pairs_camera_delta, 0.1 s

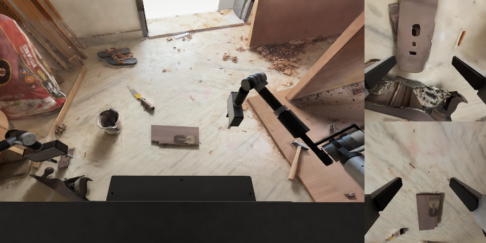R 259 -1 886, -1 50 86, -6 86 -50, 69. L -674 213 894, 5 53 85, 95 -28 12, 82. Base. Camera 954, 1 -51 -86

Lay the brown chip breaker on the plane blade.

R: position x=+0 y=+0 z=+0 rotation rx=-0.1 ry=+0.1 rz=+0.0 grip=-2 | L: position x=-15 y=+2 z=-4 rotation rx=-0.3 ry=+0.6 rz=+4.6 grip=+1 | base forward=+0 left=+0 turn_left=+0.0
